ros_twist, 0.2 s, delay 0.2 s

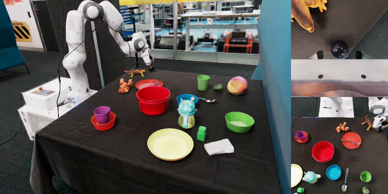R 351 443 48, 30 13 -94, -42 91 0, 74. Camera 992 -922 541, -41 79 -46, 90 43 -6

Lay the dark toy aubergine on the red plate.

twist: {linear: {x: -0.001, y: 0.001, z: -0.036}, angular: {x: 0.00, y: 0.00, z: 0.00}}
gripper: {position: 0.070}
